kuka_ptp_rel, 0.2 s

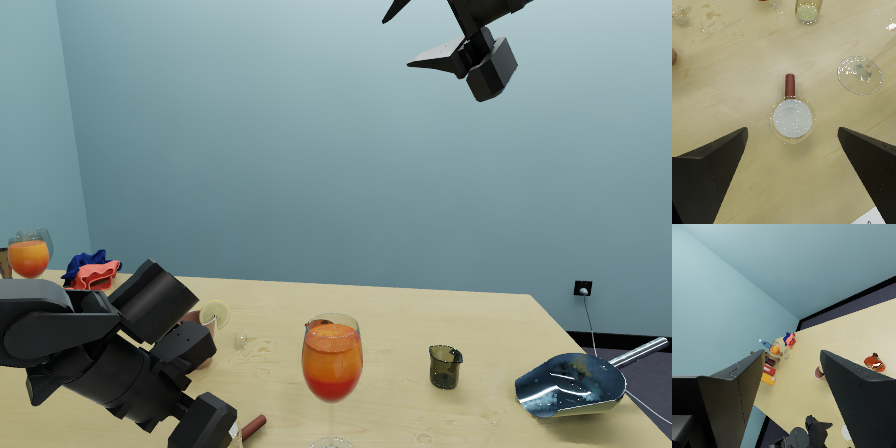R joints 33 85 133 -60 -10 50, 276 -90 535, 71 67 -20, 31 -56 -77, 50. L joints -43 54 30 -31 -8 -11, 199 150 74, 51 -29 -81, -50 -87 0, 85. Camera -176 -57 413, 97 10 -20, 10 -100 0

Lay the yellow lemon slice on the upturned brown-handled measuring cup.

R: GRIP(50.2)
L: PTP_REL {A1 0.65, A2 1.38, A3 1.90, A4 -1.09, A5 -0.19, A6 3.43}
L: GRIP(86.0)
